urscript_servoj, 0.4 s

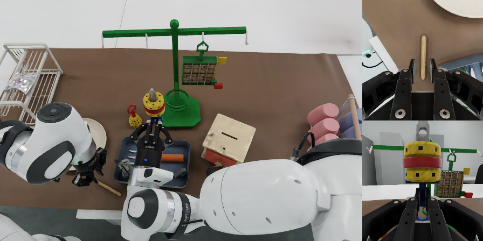R joints 63 19 16 -122 -105 83 140, 380 93 232, 98 -9 17, -9 -100 1, 12. L joints -34 -46 3 -169 1 119 -94, 232 289 83, -10 1 -100, 91 -41 -9, 26. Camera -14 -2 856, 52 2 -85, 3 -100 0
servoj([1.0926, 0.3342, 0.2721, -2.1374, -1.8244, 1.4419, 2.4463]) # right
rq_move(220) # right
servoj([-0.5921, -0.7943, 0.0482, -2.9444, 0.0176, 2.0703, -1.6353]) # left
rq_move(178) # left

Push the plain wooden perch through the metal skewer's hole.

rq_move(255) # right
servoj([-0.5785, -0.7470, 0.0380, -2.9582, 0.0528, 2.1211, -1.6247]) # left
rq_move(176) # left
